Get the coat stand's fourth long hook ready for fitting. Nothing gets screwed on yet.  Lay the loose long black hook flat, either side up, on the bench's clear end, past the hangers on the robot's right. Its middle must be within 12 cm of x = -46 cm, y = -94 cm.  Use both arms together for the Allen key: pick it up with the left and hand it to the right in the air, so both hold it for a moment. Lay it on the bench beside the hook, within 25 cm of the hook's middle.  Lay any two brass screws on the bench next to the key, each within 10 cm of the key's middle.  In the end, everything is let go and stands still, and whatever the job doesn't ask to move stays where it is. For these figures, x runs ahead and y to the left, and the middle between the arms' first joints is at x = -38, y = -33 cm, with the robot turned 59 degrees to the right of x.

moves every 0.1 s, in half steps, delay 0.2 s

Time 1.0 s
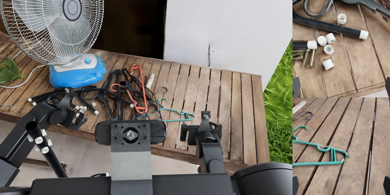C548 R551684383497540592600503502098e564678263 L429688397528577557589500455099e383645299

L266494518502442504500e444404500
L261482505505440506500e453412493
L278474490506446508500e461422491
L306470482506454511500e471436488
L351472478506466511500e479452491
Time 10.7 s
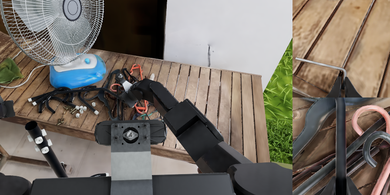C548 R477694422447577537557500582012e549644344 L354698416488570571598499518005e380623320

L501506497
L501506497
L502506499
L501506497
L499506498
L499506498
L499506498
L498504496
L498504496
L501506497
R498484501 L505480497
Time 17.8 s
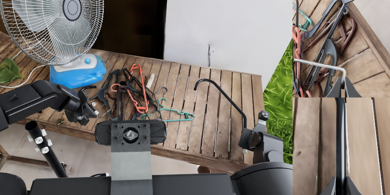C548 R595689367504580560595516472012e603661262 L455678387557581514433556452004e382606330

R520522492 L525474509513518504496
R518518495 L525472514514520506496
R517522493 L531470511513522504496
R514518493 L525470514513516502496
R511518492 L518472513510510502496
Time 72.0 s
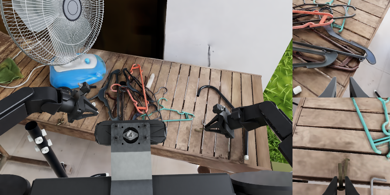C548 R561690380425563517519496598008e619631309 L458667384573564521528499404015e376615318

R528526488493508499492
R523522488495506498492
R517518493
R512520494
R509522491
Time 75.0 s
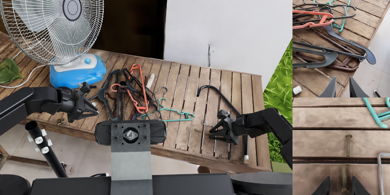C548 R566697377425564517524502597025e620631307 L458667384573564521528499404015e376615318

R574396509510502497500
R561406513510502497500
R530432518511502499500
R515456519511500499500
R507470517509500500500
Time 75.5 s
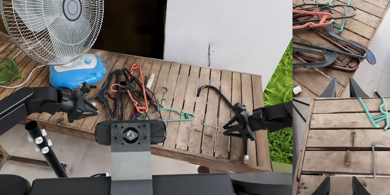C548 R576682373425565515523504597025e626623302 L458667384573564521528499404015e376615318

R507472519509502500500
R507474517507502501500
R507472517507500501500
R507478514506500499500
R508484511
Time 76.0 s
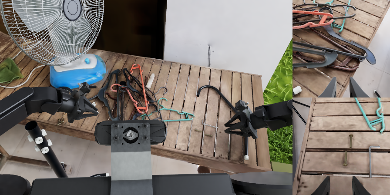C548 R576680374425564516523502597025e627622301 L458667384573564521528499404015e376615318

R504494503
hold
hold
hold
hold
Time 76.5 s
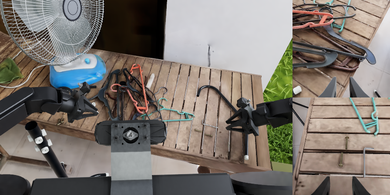C548 R577678375425564518523500597025e627621301 L458667384573564521528499404015e376615318

hold
hold
hold
hold
hold
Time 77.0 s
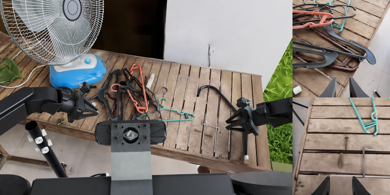C548 R577678375425564518523500597025e627621301 L458667384573564521528499404015e376615318

hold
hold
hold
hold
hold
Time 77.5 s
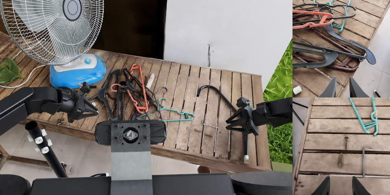C548 R577678375425564518523500597025e627621301 L458667384573564521528499404015e376615318

done
